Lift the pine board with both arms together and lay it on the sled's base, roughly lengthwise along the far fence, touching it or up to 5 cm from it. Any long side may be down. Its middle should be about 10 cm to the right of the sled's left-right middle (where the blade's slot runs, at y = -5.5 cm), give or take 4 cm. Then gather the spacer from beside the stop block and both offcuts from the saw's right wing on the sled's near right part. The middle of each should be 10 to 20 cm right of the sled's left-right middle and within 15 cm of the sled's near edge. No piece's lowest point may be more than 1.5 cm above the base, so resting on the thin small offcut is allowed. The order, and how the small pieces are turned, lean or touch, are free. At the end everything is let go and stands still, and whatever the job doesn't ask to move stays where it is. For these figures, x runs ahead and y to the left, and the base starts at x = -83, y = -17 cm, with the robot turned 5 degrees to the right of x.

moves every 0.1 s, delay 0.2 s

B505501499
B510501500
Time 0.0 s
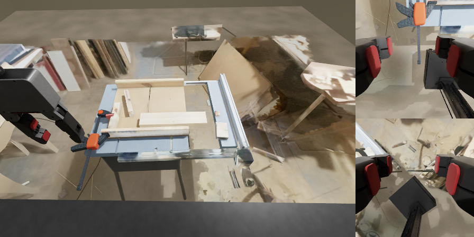C552 R626587280502595530571520433106e668520212 L393635335501600502600499498106e355572303 E500552

B515502501
B518502502
B519503502
B520503502
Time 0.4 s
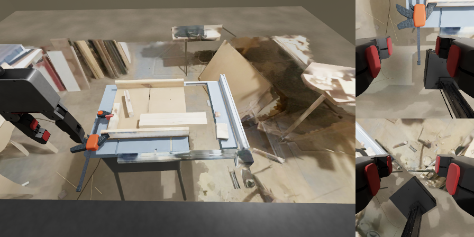C552 R626587281502595530571520433106e668520213 L393635336501600502600499498106e355572304 E500552

B520503502
B520503502
B520503502
B520503502
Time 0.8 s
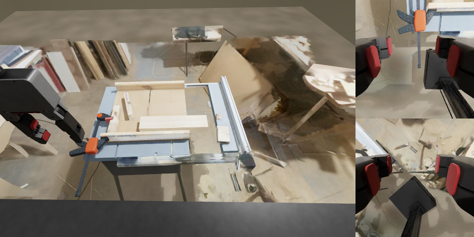C552 R626585278502595530571520433106e668517210 L393633334501600502600499497106e355570302 E500552

B520503502
B520503502
B520504502
B519504503
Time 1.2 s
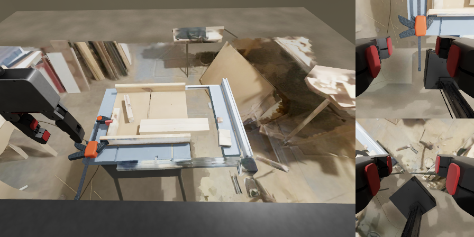C550 R626584281502595530572519434106e668516213 L392632333501600502600499499106e354569301 E500552

B519504503
B519503502
B520503502
B520503502
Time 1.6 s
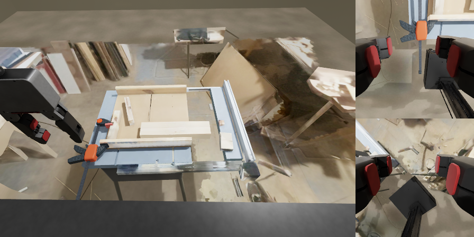C552 R629584281502595530572519433106e671516213 L395632335501600502600499498106e358569303 E500552

B520503502
B520503502
B520503503
B520503503
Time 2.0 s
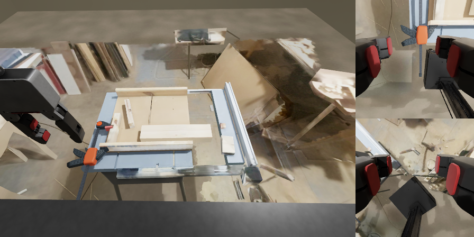C552 R628581281502595530571519433106e669514213 L394629337501600502600499498106e356566305 E500552

B520503503
B520504502
B520504502
B519504502
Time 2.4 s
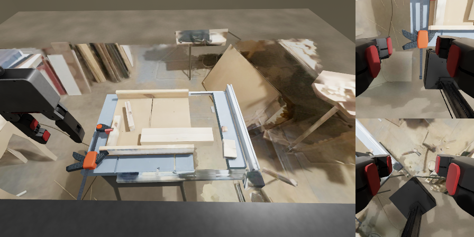C551 R626586277502595530572519433106e668519209 L392634331501600502600499498106e355571298 E500552

B519503502
B519503502
B520503502
B520503503
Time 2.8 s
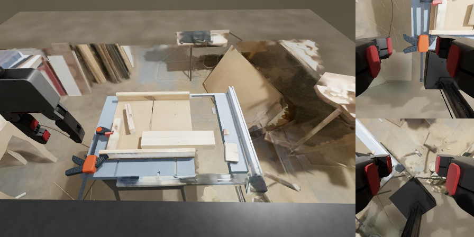C552 R626585281502595530572519433106e668517213 L392633335501600502600499498106e355570303 E500552

B520503503
B520503503
B520503502
B520503502
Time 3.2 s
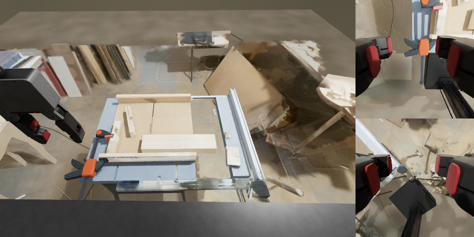C551 R624586282502595530572519433106e666519214 L390634335501600502600499499106e353571302 E500552

B520503502
B520503502
B520504502
B520504502
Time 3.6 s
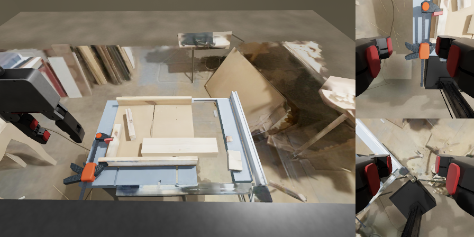C552 R625586280502595530571519432106e665519212 L391634336501600502600499497106e353571304 E500552

B520504503
B520503503
B519503503
B519503502
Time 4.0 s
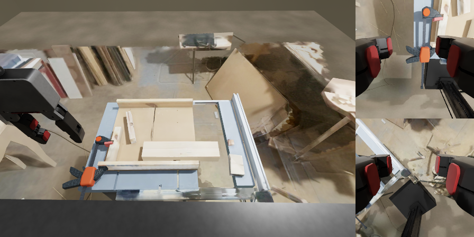C551 R626584278502595530572519433106e668517210 L392632332501600502600499498106e355569299 E500552

B519503502
B515503502
B510502501
B505501501
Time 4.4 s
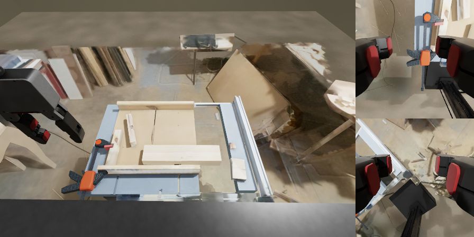C551 R629585280502595530572519433106e671518211 L395633333501600502600499499106e357570300 E500552

hold
hold
hold
L502501501500499500500e501501500
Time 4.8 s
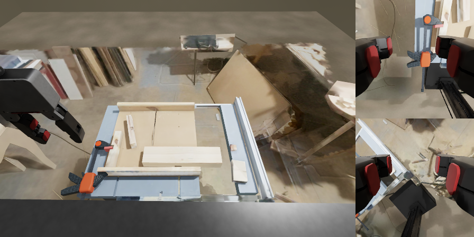C551 R626581278502595530571519433106e668514210 L393629333501600502600499498106e355566301 E500552

L508504502500496499500e503503502
L515507504499492497500e506505503
L523510507498488496500e510506505
L529512509498484496500e513508507
L535514510498481495500e517510508
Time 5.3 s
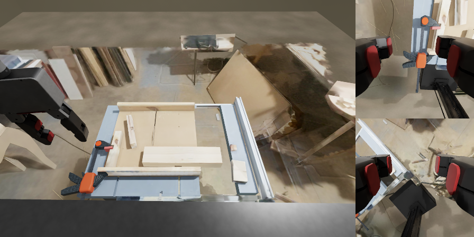C551 R626581278502595530571519433106e668514210 L398631335504600501599496509106e358568302 E500552

L540516510497479495500e519511508
L544518510496477495500e521511508
L547519511495476495500e522512508
L548520510495475495500e524513507
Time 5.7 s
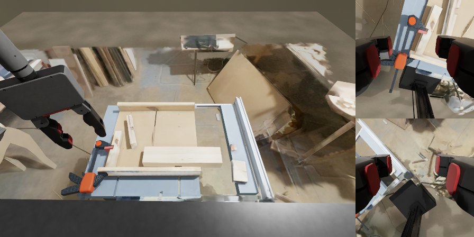C551 R626581278502595530571519433106e668514210 L417639339512599499589490544106e366572305 E500552

L549520510495474495500e524514505
L549521508494474495500e525514505
L548520507494475496500e525512504
L546519506494475497500e525511503
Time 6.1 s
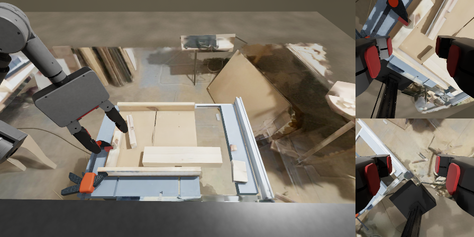C551 R626581278502595530571519433106e668514210 L438647343520598496565489575106e376577308 E500552

L543517506494477497500e524510503
L540516504495479497500e522509502
L536514503495481498500e520508501
L531512502496484499500e518506501
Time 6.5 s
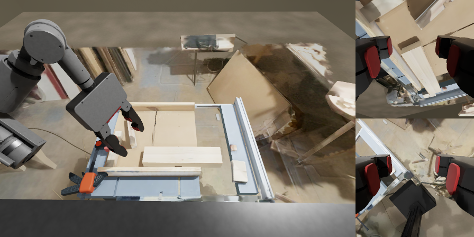C551 R626581278502595530571519433106e668514210 L455654344525597496537495593106e386581309 E500552

L525509502497488499500e515505500
L518507501497491499500e510504500
L510504501498494499500e505502500
L504502500e502502499
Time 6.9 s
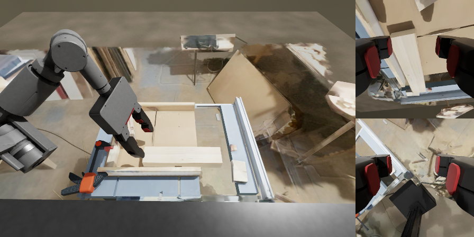C551 R626581278502595530571519433106e668514210 L464657345527596496521499598106e391583309 E500552

hold
hold
hold
hold
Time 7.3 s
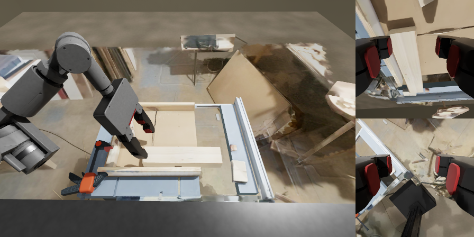C551 R626581278502595530571519433106e667513210 L465658345527596496520499598106e392583308 E500552

R497501501e499498501
R490501505498502502500e497491505
R479502511496504505500e493482511
R469505517494506506500e488475518
R461508523492508507500e484468526
R455512529491510509500e480466534
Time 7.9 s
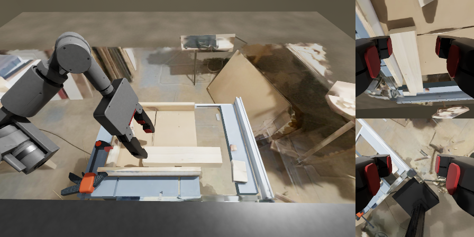C551 R616582284497597524565520427106e663505217 L465658345527596496520499598106e392583308 E500552

R450518535491512509500e477467542
R446526540490513509500e472468550
R445535543490515509500e467472558
R445543546490516508500e464479563
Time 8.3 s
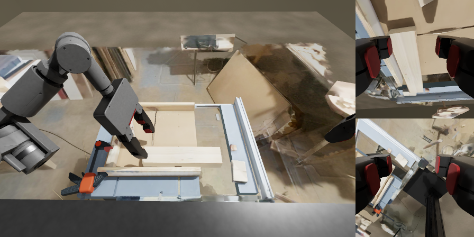C551 R598588297488598513551518416106e655493232 L465658345527596496520499598106e392583308 E500552

R446552547491517506500e461487569
R449560545492517505500e459497570
R451566541493515505500e458506568
R454569536494514504500e458514565
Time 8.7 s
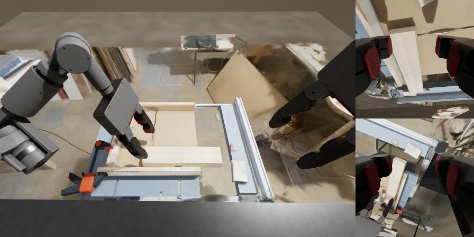C551 R573612320479598504524509403106e638488262 L465658345527596496519499598106e392583308 E500552

R457570530494514503500e458521560
R461568523495512503500e461526553
R465563516496510503500e465528544
R469555511497508502500e469527535
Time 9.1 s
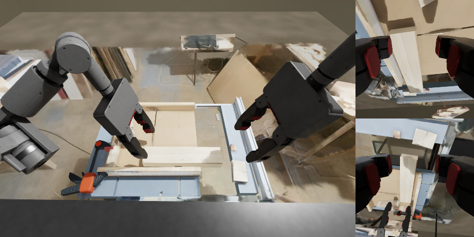C551 R556640332474597501504503400106e622495285 L464658345527596496519499598106e392583308 E500552

R474545507498506502500e475524527
R480533503499504501500e482518518
R489519500e489511510
R495508500e496504504
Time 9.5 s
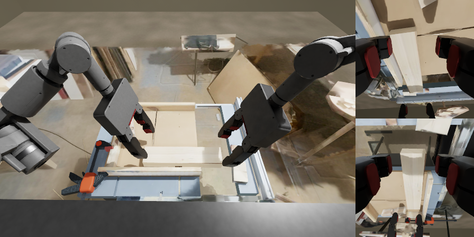C551 R548656335472596501496500400106e614502295 L465658345527596496520499598106e392583308 E500552

R499502500
hold
hold
hold
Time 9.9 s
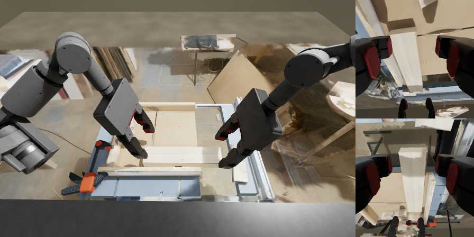C551 R546658335472596501496500400106e611505297 L465658345527596496520499598106e392583308 E500552

R498505500
R496510501
R496513500
R497513500
R496512500
R496511500
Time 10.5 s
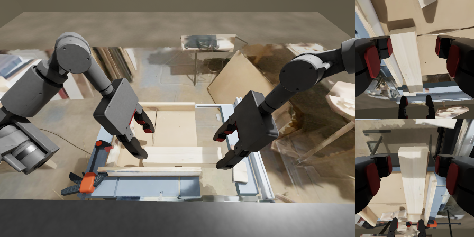C551 R544663335472596501496500400106e610507299 L465658345527596496520499598106e392583308 E500552

R498508500
R499507500
R498508500
R498508500
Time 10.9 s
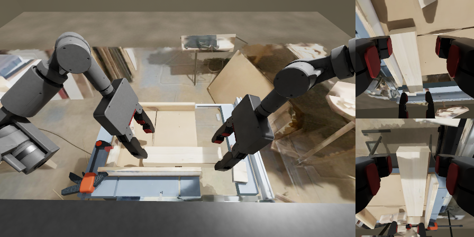C551 R543666335472596501496500400106e608509301 L465658345527596496520499598106e392583308 E500552

R498505500
R499504500
R499505500
R499506500
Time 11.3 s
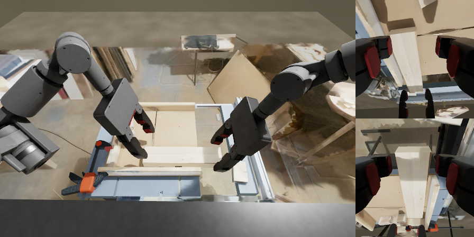C551 R543668335472596501496500400106e607511302 L465658345527596496520499598106e392583308 E500552

R498506500
R498504500
R499504500
R499504500
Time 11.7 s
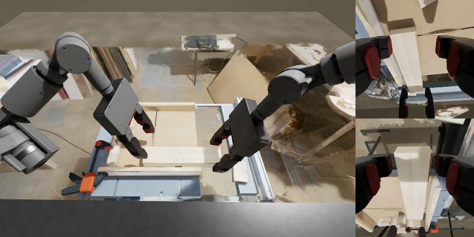C551 R542670335472596501496500400106e606512302 L465658345527596496520499598106e392583308 E500552

R499504500
R500503500
R500503500
R499503500
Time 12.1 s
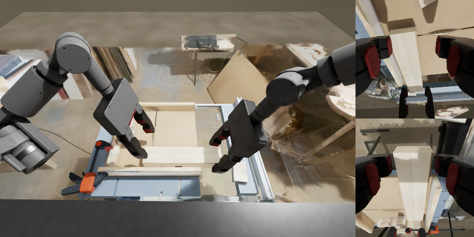C551 R542671335472596501496500400106e605513303 L465658345527596496520499598106e392583308 E500552

R499503500
R499502500
R499502500
R499503500
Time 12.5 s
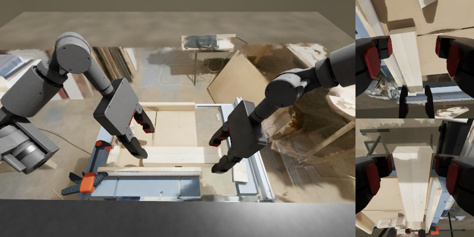C551 R542672335472596501496500400106e605514303 L465658345527596496520499598106e392583308 E500552

R500503500
R500502500
hold
R500501500500499501460
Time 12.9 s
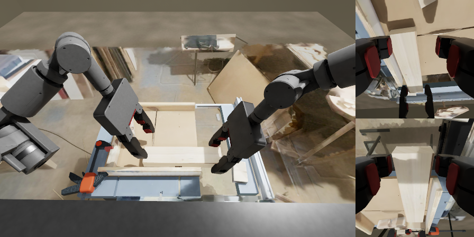C551 R541673335472596501496500400106e605514304 L465658345527596496520499598106e392583308 E500552

R500501500500500501460
R500500500500500500460
R500500500500499500460
R500500501500500500460
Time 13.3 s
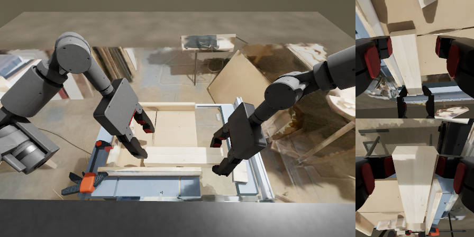C551 R542674335472596501496499400057e605515304 L465658345527596496520499598106e392583308 E500552

R499500500500500500460
R500501500500500500460
R500500500500502500490
R500499500500505500490
R500499501500507500490
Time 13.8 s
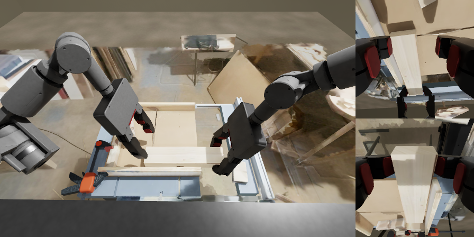C551 R542674335472596501496500400058e604514304 L465658345527596496520499598106e392583308 E500552

R500499501500508500490
R500498500500507500460
R500498501500507500460
R500500501500505500460
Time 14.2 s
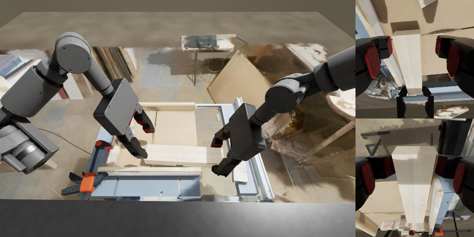C551 R542674334473596504488500401060e602512302 L465658345527596496520499598106e392583308 E500552

hold
hold
hold
hold
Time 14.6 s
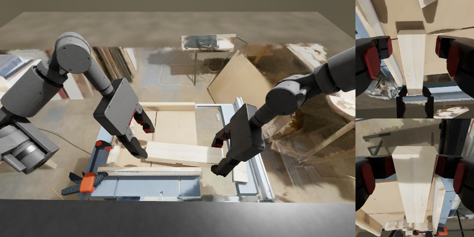C551 R542674335473596504485500401060e601511302 L465658345527596496520499598106e392584308 E500552

L503504498
L506508497
L506511497
L505511497
L505512497
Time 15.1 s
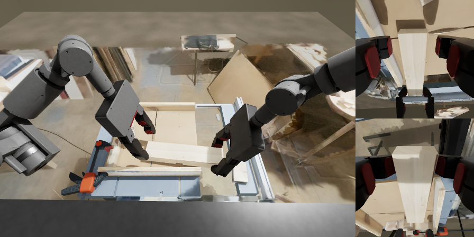C551 R542674334473596504485500401060e601511302 L467661344527596496519499598106e392586307 E500552

L504512498
L504512499
L504512500
L503512500
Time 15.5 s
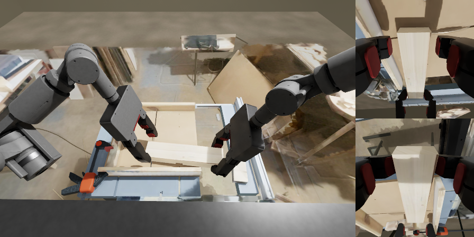C551 R542674334473596504485500401060e601511302 L468666343527596496519499598106e393588306 E500552

L503513499
L504513499
L504513499
L502509500
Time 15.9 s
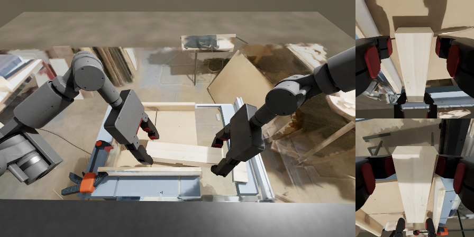C551 R542674334473596504485500401060e601511302 L470671343527596496519499598106e393590305 E500552

L501505500
L501502500500500500460
L501501500500500500460
L501500502501500500460
